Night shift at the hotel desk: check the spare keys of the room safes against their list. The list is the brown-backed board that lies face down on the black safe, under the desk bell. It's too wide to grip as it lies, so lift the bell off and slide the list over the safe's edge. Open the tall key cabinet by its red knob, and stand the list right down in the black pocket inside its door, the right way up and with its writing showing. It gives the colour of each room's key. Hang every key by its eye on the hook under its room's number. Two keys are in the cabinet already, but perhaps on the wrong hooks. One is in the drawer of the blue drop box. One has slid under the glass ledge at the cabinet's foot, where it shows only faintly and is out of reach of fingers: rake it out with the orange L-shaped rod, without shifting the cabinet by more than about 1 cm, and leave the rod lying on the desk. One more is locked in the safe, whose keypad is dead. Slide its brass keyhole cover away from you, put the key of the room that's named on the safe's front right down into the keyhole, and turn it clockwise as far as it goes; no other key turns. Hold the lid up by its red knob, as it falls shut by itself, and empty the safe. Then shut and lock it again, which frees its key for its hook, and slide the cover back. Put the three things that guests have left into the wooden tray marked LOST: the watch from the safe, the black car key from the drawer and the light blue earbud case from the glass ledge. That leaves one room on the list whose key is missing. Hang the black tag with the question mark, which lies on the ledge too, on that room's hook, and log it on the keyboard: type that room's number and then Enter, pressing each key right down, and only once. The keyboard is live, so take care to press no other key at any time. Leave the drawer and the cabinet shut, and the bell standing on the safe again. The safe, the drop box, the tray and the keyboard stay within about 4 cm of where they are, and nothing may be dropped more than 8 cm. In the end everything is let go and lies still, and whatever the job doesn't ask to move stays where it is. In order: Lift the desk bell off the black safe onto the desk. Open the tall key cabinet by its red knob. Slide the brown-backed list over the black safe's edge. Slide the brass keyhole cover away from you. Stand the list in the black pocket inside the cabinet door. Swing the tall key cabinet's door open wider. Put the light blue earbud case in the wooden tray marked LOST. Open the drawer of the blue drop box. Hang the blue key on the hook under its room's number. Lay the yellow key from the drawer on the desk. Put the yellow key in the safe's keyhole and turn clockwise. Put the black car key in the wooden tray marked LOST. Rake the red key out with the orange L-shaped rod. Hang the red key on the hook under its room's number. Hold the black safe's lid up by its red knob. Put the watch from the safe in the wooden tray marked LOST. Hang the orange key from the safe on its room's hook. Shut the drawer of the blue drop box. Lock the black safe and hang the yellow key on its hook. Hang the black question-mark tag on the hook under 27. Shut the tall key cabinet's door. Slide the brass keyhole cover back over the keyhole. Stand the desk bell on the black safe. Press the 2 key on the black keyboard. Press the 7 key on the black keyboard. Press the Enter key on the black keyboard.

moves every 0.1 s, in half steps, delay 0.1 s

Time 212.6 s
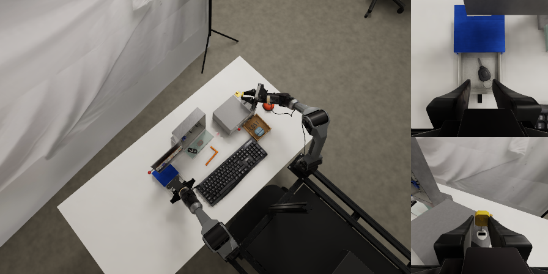C573 R545823406411536529531499595025 L458847279473593526570501571042

R504526498497502492490
R503528500497502492490
R503526500497502492490
R504526498497502492490
R504526498497502492490
R503518500498502493490
R503510500498502493490
R504502498497502492490
R504496498497502492490
R504488498498502493490
R503480500
R501474499
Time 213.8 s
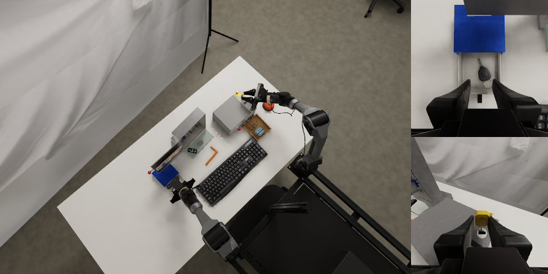C573 R545823406413540528531500595025 L458847279473593526570501571042

R500466500
R499456499
R496446499506500505490
R501450496514500505490
R505454491522498506490
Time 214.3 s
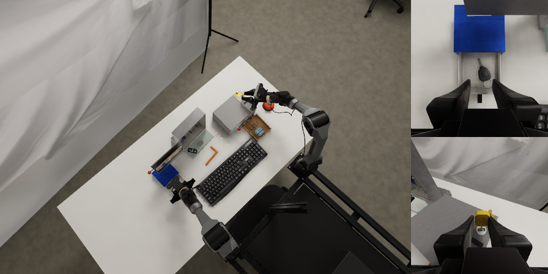C573 R546825406416545529532500595025 L458847279473593526570501571042

R508456491524498506490
R511458491523498507490
R508458494515500508490
R508458497510500509490
R507458498506502508490
